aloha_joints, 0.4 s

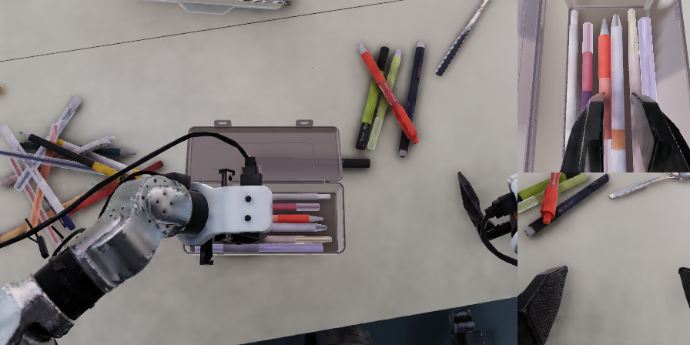R joints 12 -35 -23 0 17 15 37, 275 -320 35, 89 13 -44, 22 -97 15, 82. L joints -55 35 -60 2 -23 33 -53, 249 -33 27, -11 -67 -74, -99 16 1, 20. Camera 142 -15 844, 20 -3 -98, -15 -99 0
[-0.961, 0.607, -1.041, 0.038, -0.394, 0.580, -0.917, 0.24, 0.208, -0.603, -0.409, 0.008, 0.300, 0.266, 0.642, 1.00]

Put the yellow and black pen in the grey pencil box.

[-0.980, 0.621, -1.018, 0.008, -0.409, 0.619, -0.930, 0.24, 0.208, -0.603, -0.409, 0.008, 0.300, 0.266, 0.642, 1.00]
